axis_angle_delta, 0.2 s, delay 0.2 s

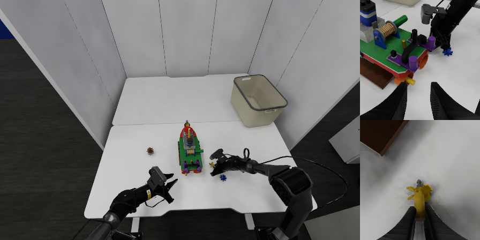R 351 -128 28, 34 32 -88, 59 -81 -7, 11. L 226 111 200, 52 -72 -46, -82 -58 -1, 26. Camera -45 70 929, 65 0 -76, -3 -100 -3

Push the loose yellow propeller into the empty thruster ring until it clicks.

right position: -0.5 0.4 2.2; rotation: 0.47 -0.39 -0.79 0.6; gripper: 0.0
left gripper: 2.6
